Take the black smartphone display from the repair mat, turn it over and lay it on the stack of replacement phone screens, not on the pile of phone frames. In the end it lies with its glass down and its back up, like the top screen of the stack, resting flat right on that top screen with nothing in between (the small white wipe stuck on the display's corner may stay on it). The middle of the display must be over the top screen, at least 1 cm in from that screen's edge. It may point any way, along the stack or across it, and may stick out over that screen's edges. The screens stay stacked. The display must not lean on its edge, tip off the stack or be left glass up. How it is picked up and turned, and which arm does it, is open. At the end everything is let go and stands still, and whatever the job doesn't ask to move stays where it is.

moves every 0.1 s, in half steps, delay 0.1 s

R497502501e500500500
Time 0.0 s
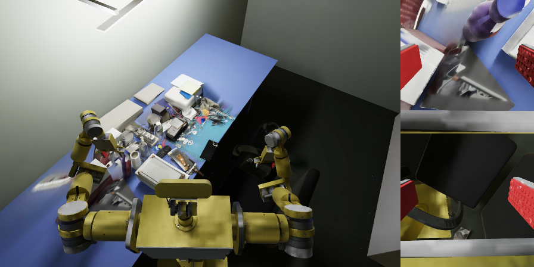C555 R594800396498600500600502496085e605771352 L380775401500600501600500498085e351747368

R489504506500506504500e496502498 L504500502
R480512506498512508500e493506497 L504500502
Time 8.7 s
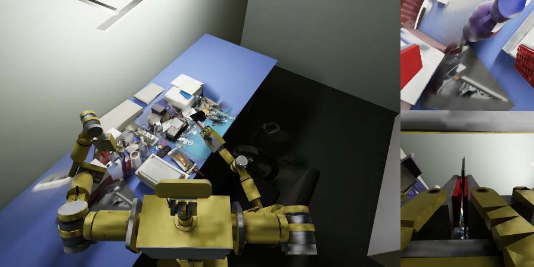C555 R496773464440480577555419521003e575792324 L380775401500600501600500498085e351747368

R452424526481508535497e489482543
R454434518481508535497e488480541
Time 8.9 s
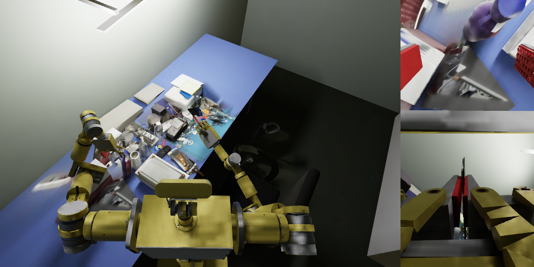C555 R491765467446477581567430525003e573790328 L380775401500600501600500498085e351747368

R459446512481506535497e482480534
R463448505486506531497e485480533
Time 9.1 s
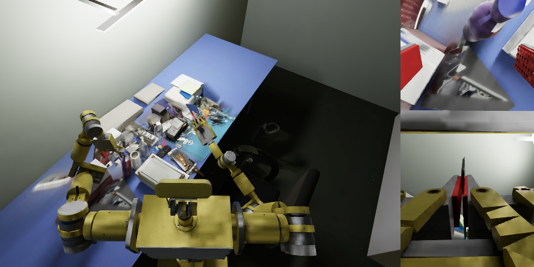C555 R487759470452477585577442528003e572788333 L380775401500600501600500498085e351747368

R468458498486506529497e489480532
R471468495485504526497e489482528
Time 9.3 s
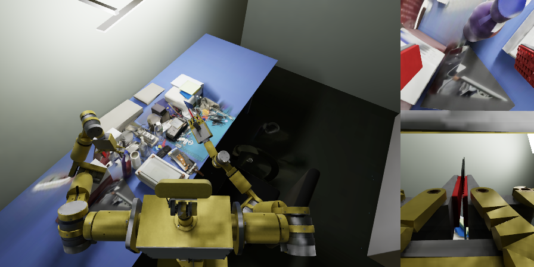C555 R483754470457477587584454529003e571786336 L380775401500600501600500498085e351747368

R475474493487504523497e491484524
R484480492491504520497e492486521
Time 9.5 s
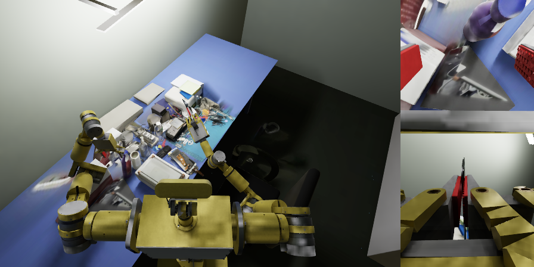C555 R481751470461477589588464530003e570784339 L380775401500600501600500498085e351747368

R485484491493502514497e495488515
R490490493495502511497e495492511
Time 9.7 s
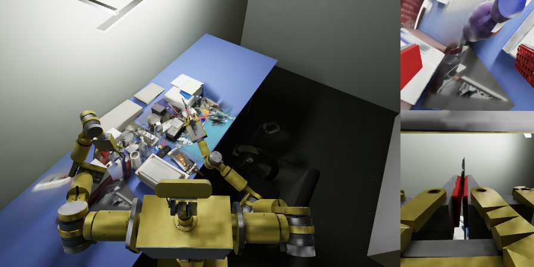C555 R479749469463478590591471530003e569782341 L380775401500600501600500498085e351747368

R494494495497502505497e497494507
Re499498502
